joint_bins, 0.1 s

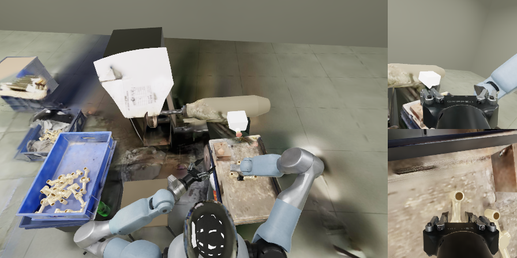R joints -118 -58 46 101 72 -21 -6, 500 -277 492, 28 0 -96, 94 -20 27, 39. L joints 15 -35 23 -139 -85 14 -28, 424 -59 844, 64 -76 -9, -73 -64 25, 82. Camera -71 34 1744, 63 -3 -78, -8 -100 -2

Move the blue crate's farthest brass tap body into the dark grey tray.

128 128 128 128 128 128 128 98 128 128 128 128 128 128 128 202
